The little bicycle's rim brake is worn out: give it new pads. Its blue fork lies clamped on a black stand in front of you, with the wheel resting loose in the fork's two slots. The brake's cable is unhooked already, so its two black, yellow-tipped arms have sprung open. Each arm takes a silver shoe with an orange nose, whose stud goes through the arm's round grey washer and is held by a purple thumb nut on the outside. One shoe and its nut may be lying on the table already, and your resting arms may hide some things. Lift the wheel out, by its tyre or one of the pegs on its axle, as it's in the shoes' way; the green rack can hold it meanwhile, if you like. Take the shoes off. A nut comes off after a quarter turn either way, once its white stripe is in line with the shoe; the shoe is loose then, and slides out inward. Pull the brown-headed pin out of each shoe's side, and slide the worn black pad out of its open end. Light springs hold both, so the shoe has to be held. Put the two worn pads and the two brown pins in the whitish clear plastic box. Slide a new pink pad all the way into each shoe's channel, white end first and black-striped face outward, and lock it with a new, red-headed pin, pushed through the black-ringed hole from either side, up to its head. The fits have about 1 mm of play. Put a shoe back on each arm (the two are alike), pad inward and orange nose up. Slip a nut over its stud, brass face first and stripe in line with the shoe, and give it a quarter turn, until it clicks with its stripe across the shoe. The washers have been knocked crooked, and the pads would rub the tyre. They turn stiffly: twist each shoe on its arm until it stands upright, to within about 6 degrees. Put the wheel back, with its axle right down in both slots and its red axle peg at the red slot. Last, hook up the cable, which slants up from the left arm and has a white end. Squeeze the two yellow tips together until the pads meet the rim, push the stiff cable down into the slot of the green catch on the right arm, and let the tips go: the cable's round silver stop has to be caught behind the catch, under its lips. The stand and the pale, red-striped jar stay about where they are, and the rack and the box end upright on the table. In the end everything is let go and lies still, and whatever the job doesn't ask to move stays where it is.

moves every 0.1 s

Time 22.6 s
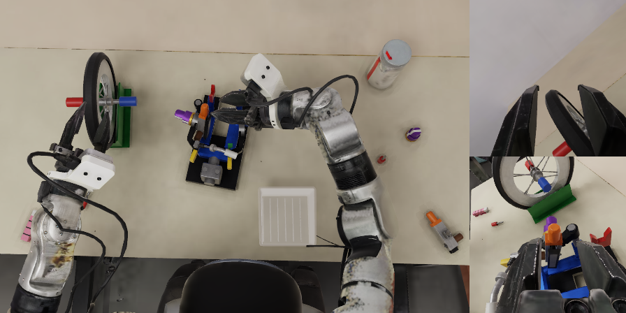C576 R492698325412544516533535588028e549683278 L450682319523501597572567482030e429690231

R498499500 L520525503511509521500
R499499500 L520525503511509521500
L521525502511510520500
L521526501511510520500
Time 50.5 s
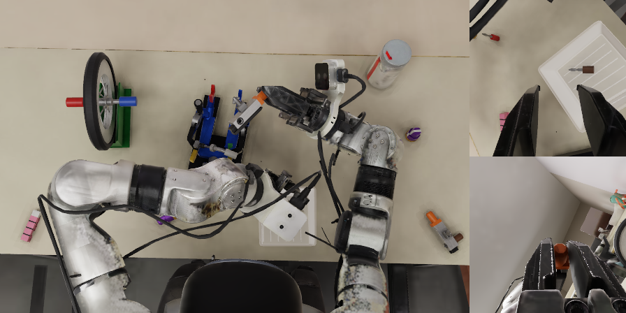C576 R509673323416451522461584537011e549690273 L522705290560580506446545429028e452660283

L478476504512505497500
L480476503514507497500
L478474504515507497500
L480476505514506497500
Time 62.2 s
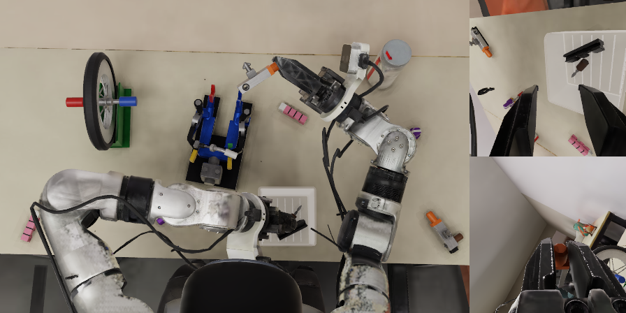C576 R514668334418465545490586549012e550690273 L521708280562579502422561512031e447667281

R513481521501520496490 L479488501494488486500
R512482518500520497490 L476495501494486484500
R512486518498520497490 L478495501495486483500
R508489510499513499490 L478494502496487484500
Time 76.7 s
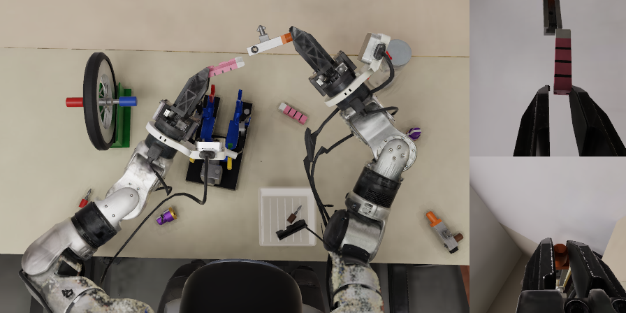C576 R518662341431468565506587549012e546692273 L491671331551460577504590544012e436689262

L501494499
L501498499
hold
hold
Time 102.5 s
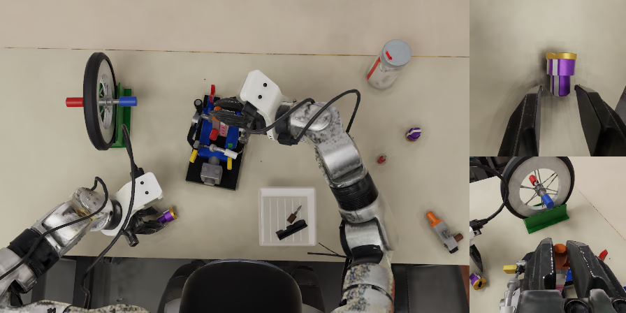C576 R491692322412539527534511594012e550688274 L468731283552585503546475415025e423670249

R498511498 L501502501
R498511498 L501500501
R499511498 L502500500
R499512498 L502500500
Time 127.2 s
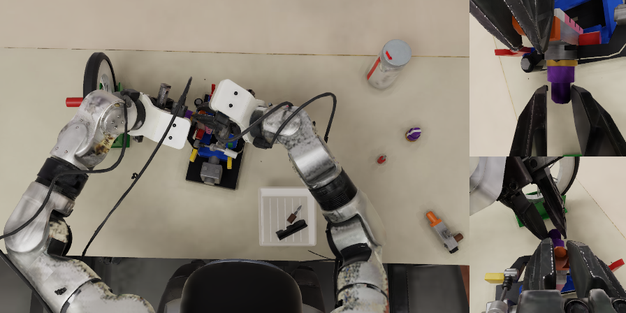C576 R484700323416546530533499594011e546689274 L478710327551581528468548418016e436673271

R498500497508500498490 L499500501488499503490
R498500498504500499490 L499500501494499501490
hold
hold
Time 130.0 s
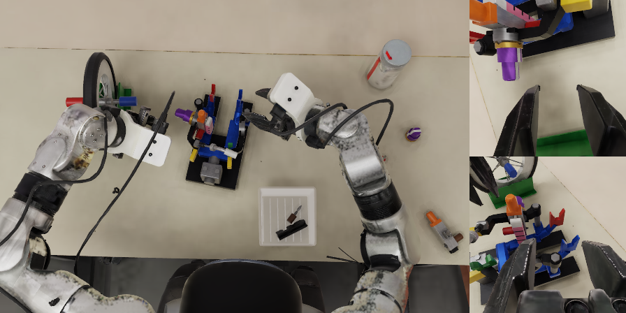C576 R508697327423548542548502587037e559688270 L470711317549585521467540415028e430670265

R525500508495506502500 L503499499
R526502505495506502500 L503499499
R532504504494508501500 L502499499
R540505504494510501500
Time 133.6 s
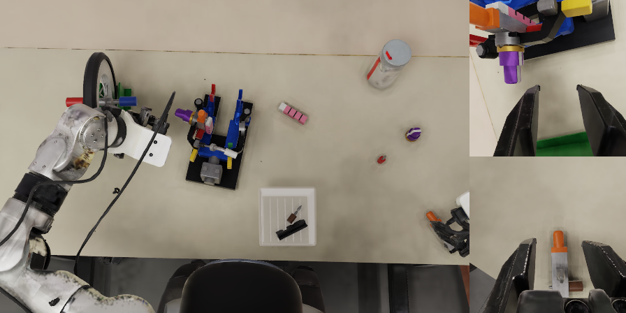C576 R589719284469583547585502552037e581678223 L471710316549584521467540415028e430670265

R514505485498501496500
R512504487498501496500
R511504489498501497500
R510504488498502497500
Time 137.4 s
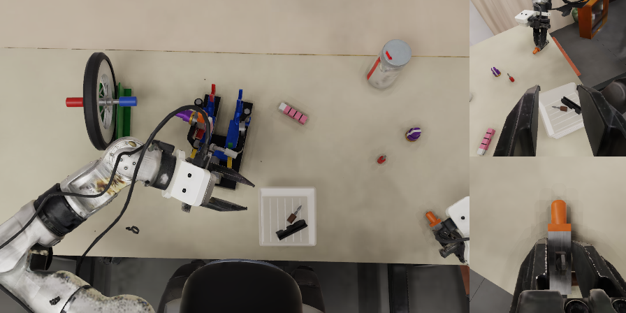C576 R592730281475587542585499553018e579681223 L507682285591535479468526409028e430671265

R495486500501499501483 L510501492497502498500e504509504
R491472500503497503483 L502501499
R478468501508494508490
R467470505513492512490
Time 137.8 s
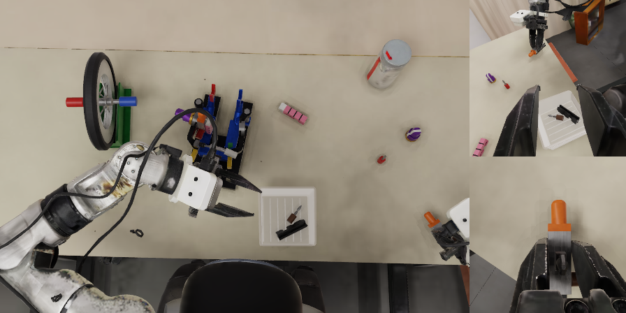C576 R587724280469584544583500556018e579679220 L509682283591533477468525409028e431673266

R474481505511494509490
R473482504511492509490
R468481503513491511490
R461479502515489514490
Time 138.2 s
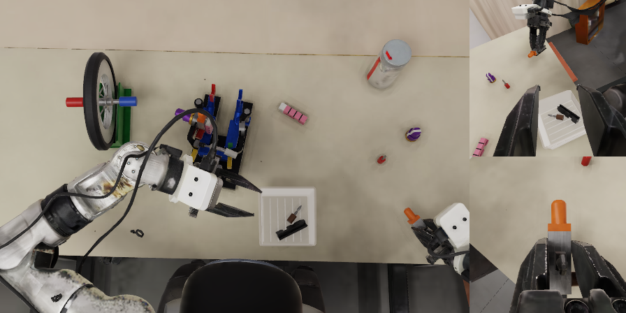C576 R577719281455573552577502564018e577682216 L509682283591534477468525409028e431673266

R460478502516489514490
R461478501516489514490
R461478501516488514490
R462479500515488514490
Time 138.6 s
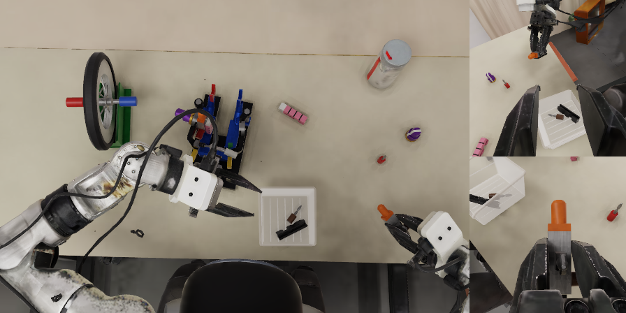C576 R564712282438554557568501573018e573687213 L509682283591534477468525409028e431673266

R461480499515488514490
R460480499515488515490
R459480499515488515490
R459480499515487515490
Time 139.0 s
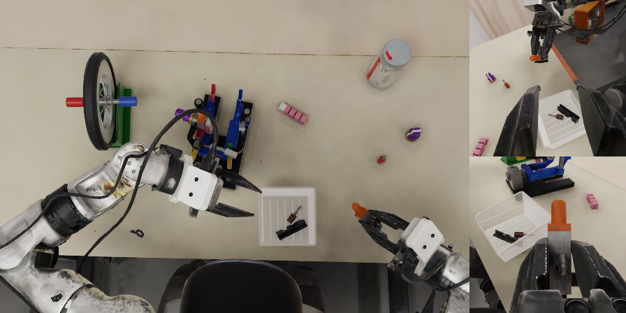C576 R551706283424532556559497581018e568692213 L509682283591534477468525409028e431673266

R459480498515487515490
R459480498515487515490e491511505
R459480497515487516490e491511506
R458479496515487516490
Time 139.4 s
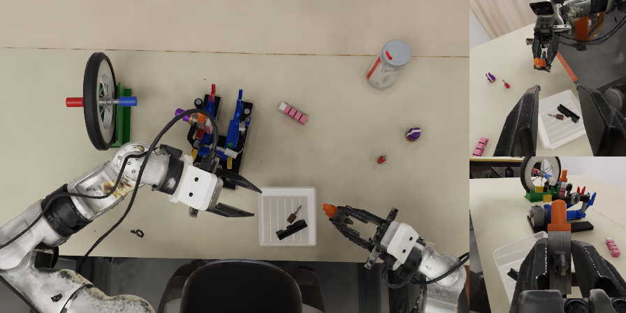C576 R538700283413510548548490587018e565697216 L509682283591534477468525409028e431673266

R458479497515488516490
R460480496514488515490
R465483496512489513490
R471487495510491510490
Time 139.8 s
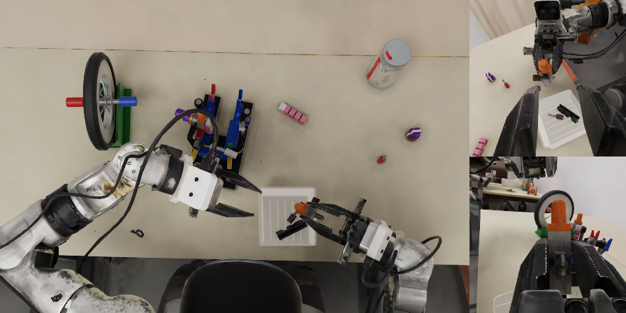C576 R526694283408488538540482590018e560702220 L509682283591534477468525409028e431673266

R481492496506494506490
R484493497504495505490e499502505
R484493497504495505490e500502506
R484492497505495505490
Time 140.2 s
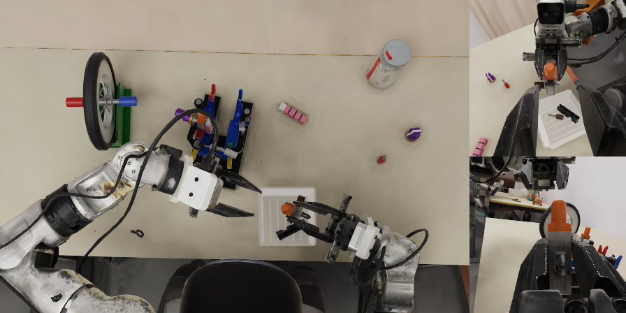C576 R521692283407482533536478591018e558704222 L509682283591534477468525409028e431673266

R486492497504495506490
R487493498504496505490
R488494498503496504490
R488494497503496504490
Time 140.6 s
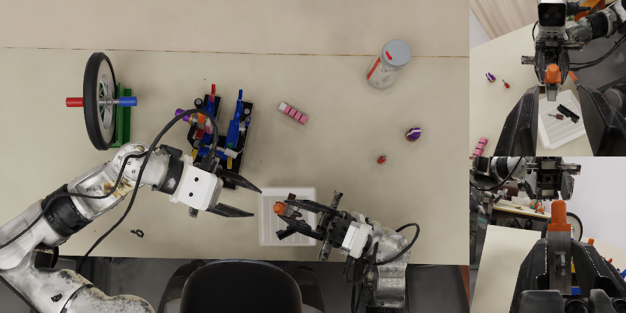C576 R518691283407477529534476591018e557705224 L509682283591534477468525409028e431673266

R488494497503496504490
R490495497503497504490
R493496497502497503490
R495497497501498502490
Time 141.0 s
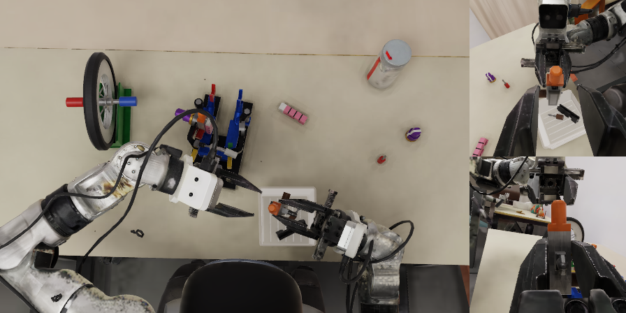C576 R516690283407475527534475591018e556706224 L509682283591534477468525409028e431673266

R495497497
R496497497
R496496497
R497496498
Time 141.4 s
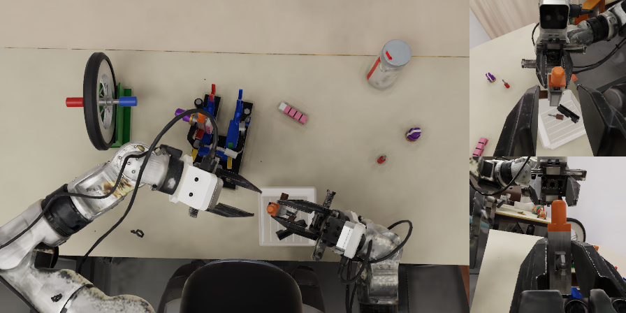C576 R515690283407474526533475591018e556706224 L509682283591534477468525409028e431673266

R498497499
R499498500
hold
hold
hold
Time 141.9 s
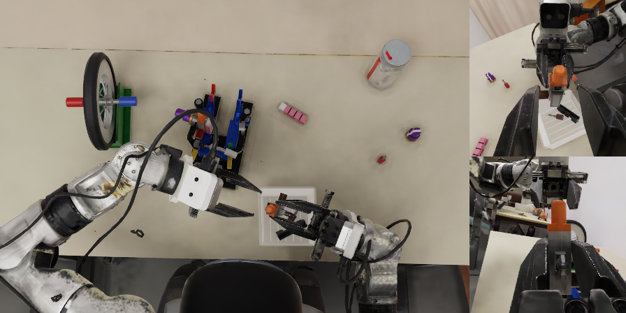C576 R515689283407473526533474591018e556706225 L509682283591534477468525409028e431673266

hold
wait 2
L505502499500499501500
L510503498500499502500
L512503496501499503500
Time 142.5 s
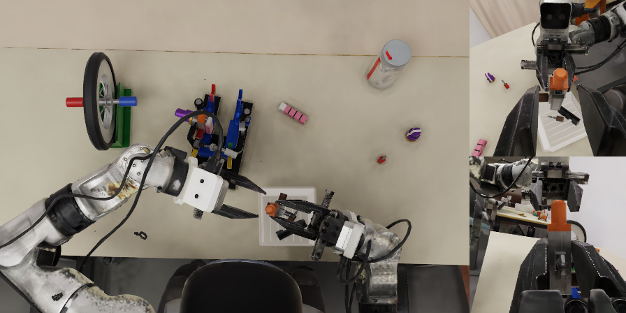C576 R515689283407473526533475591018e556706225 L511683283591535478468525408028e432673267

L508503497501499503500
L506503498
L507502499
L508502499501500502500
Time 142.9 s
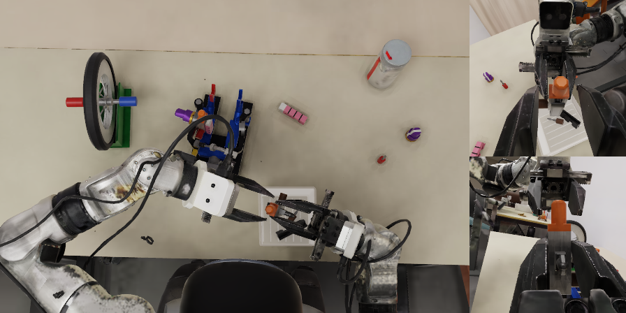C576 R515689283407473526533475591018e556706225 L514683282591537479469524408028e433673269

L506502499
L505503499
L505503499
L504501499
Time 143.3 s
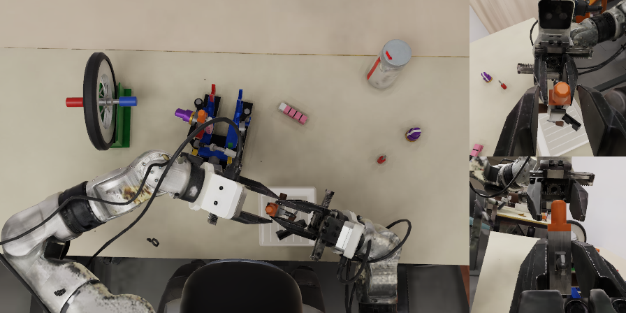C576 R515689283407473526533475591018e556706225 L516684281590538479468524408028e434674270

hold
hold
hold
L500499500500500500471
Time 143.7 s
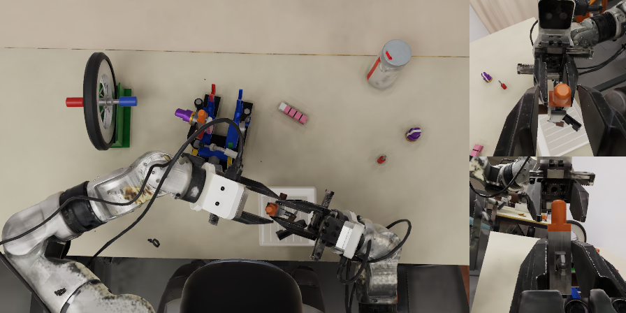C576 R515689283407473526533475591018e556706225 L516684281590538479468524408021e434674270

L500500500500500500471
L500500500500500500485
L500500500500500500489
L500500500500500500489
L500500500500500500489
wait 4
R500500500500500500517
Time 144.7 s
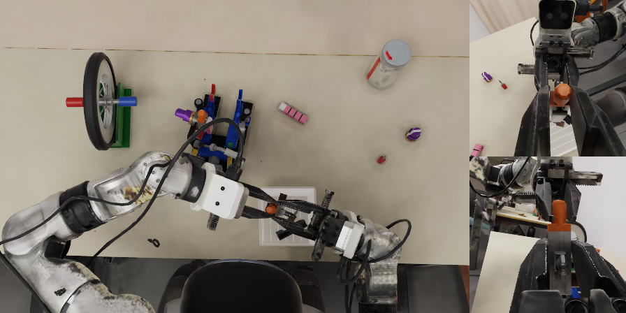C576 R515689283407473526533475591019e556706225 L516684281590538479469524408012e434674270

R500500500500500500517
R500500499500500500513
hold
hold
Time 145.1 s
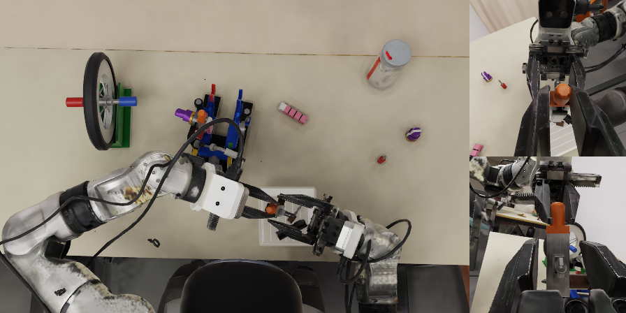C576 R515689283407473526533474591033e556706224 L516684281590538479469524408012e434674270

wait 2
R514505496
R528508493
R535503493496499498500
R533494493493498497500
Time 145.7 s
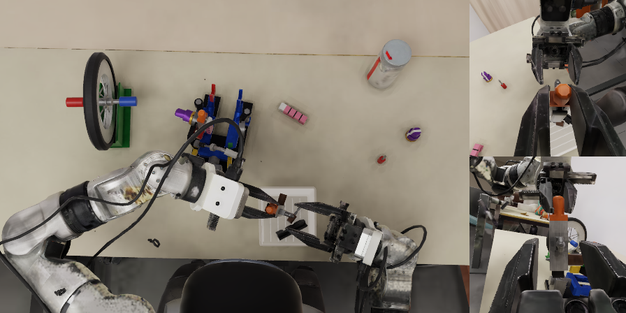C576 R523691280406475524530477592033e560703223 L516684281590538479469524408012e434674270

R521482497487497494494e538472496
R510473501484496492494e541466501
R503473511482498489500 L501500503507502501490
R502477519482500489500 L501501506514504502490
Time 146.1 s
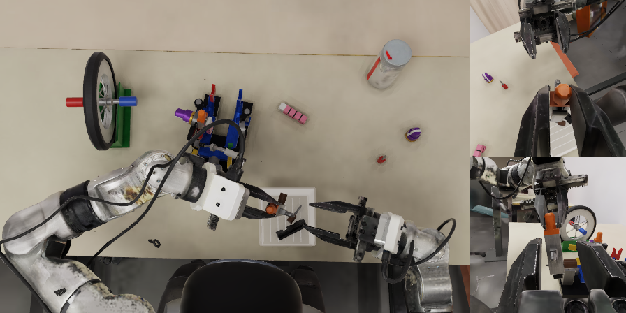C576 R526683281403491523523492597028e573692224 L516684282589540479467528410012e435674271

R505483527483504487500 L501502509519505503490
R507487532484506486500 L501504511520505504490
R510493538486509485500 L501503511520505504490
R513497543487510485500 L501503510520505504490
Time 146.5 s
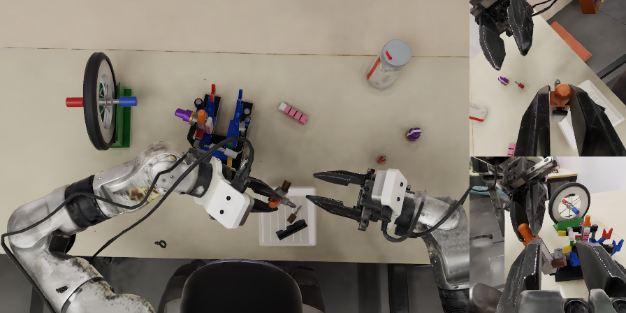C576 R527679291404513526527505596028e581681234 L517684284587547483459548422012e436673272

R511500532490509490500 L500503508513503503490
R512503532491509490500 L500503507512502503490
R513504535492510490500 L500503508512502502490
R514502537493510489500 L501502507513503502490
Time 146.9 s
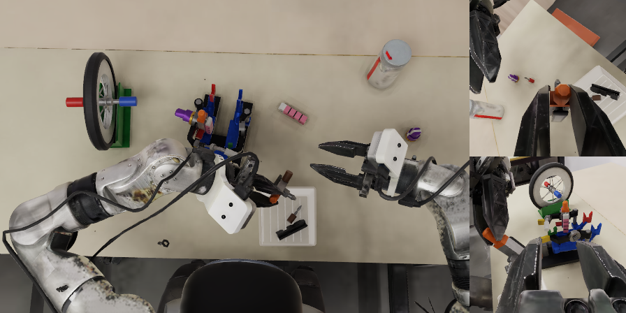C576 R530680302409527531535512593028e582675244 L517685286585551488455559433012e437672274

R512505524495508493500 L501502508515504503490
R510503513498505495500 L501502510518504504490
R508499507501504497500 L501503511520505504490
R507495507502503498500 L501503511520505504490
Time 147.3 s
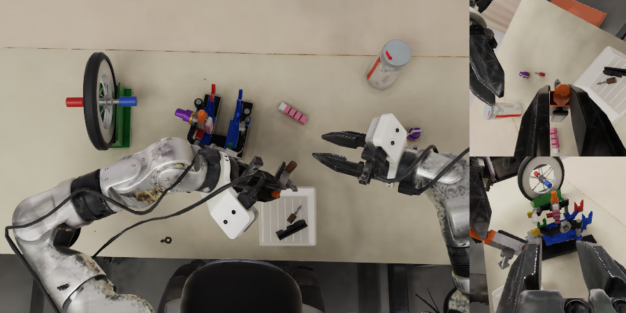C576 R531682305411533532538516591028e581674247 L518685289583556494449570450012e438671275

R507494506503503499500 L501503511520505504490
R506494506503503499500 L501503511520504504490
R505494505503502499500 L501503511521504504490
R503496504 L501502511521505503490
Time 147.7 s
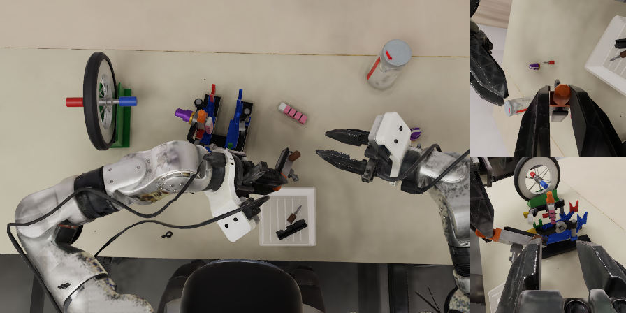C576 R532681306412533534540514590028e582673247 L518686292581559503444578473012e439670276

R502497502 L502501511521505503490
L502501511520505503490
L502502512520504504490
L501502512520504504490
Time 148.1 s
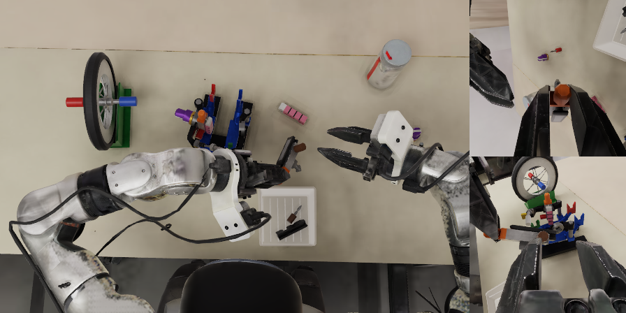C576 R533681306412533535541513590028e582673247 L519686294579560512440580497012e440670277

L501501509514503502490e503504501
L501501509514503502490e502504501
L501499511516503502490
L500498511513501502490
